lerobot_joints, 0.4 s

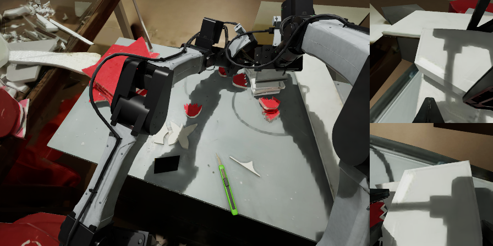R joints 8 130 106 -37 1 2, 552 -163 79, 49 4 -87, 9 -100 0, 83. L joints -20 156 126 -5 47 26, 580 -104 58, 29 -87 -39, -95 -32 1, 0. Camera 54 0 566, 47 13 -87, 15 -99 -7
{"right_j1.pos": 7.5, "right_j2.pos": 129.5, "right_j3.pos": 105.7, "right_j4.pos": -36.7, "right_j5.pos": 1.3, "right_j6.pos": 2.0, "right_grip.pos": 84, "left_j1.pos": -19.6, "left_j2.pos": 155.8, "left_j3.pos": 126.3, "left_j4.pos": -5.1, "left_j5.pos": 46.8, "left_j6.pos": 26.0, "left_grip.pos": 0}

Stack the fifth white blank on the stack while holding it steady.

{"right_j1.pos": 7.5, "right_j2.pos": 130.5, "right_j3.pos": 105.3, "right_j4.pos": -36.1, "right_j5.pos": 1.3, "right_j6.pos": 1.8, "right_grip.pos": 80, "left_j1.pos": -19.6, "left_j2.pos": 157.3, "left_j3.pos": 125.9, "left_j4.pos": -3.8, "left_j5.pos": 46.8, "left_j6.pos": 26.0, "left_grip.pos": 0}
